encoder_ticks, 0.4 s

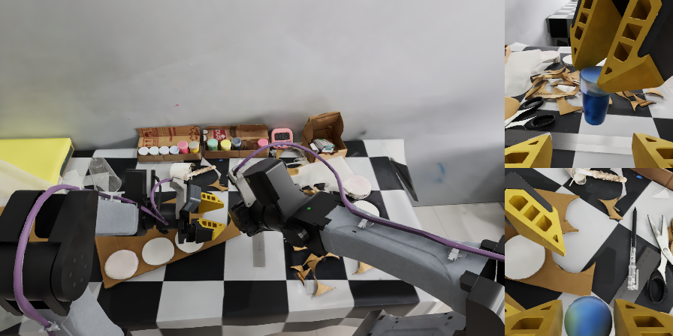R joints 41 72 45 -17 5 4, 280 -8 146, 60 41 -69, 56 -83 0, 27. L joints -4 97 38 8 80 50, 282 46 117, 4 -99 -14, -100 -4 2, 48. Camera -110 2 723, 66 -5 -75, -7 -100 0
2510,2867,2561,1858,2102,2095,27,1999,3156,2481,2139,2955,2618,48

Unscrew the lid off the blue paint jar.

2510,2869,2561,1861,2102,2095,16,1944,3159,2439,2341,2913,2455,43
